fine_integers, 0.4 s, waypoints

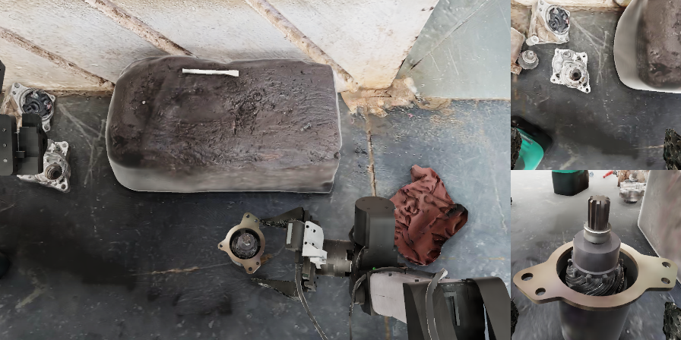R 195 -56 66, 14 96 -23, 99 -14 0, 94. L 282 273 301, 45 0 -89, 0 -100 0, 94. Camera 29 -18 871, 36 -3 -93, 0 -100 3
19471,-5634,6592,-14898,-12988,-11845,9400,28189,27344,30072,-30561,19,-7234,9400

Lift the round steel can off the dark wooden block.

20459,-3009,4763,-14958,-13228,-11489,9400,28188,27343,30074,-30561,20,-7235,9400
